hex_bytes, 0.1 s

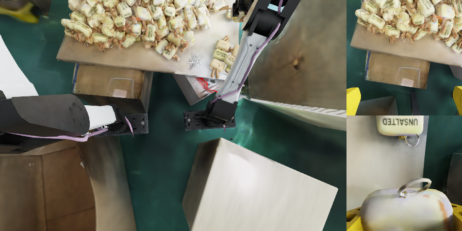R 356 626 587, 6 98 18, 100 -6 -3, 65. L -260 297 328, -5 89 45, 100 1 9, 94. Camera 736, 3 99 15, 100 -3 0

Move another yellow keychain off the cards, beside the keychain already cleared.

8537FA8927F283D80A5B6800800800800800800000
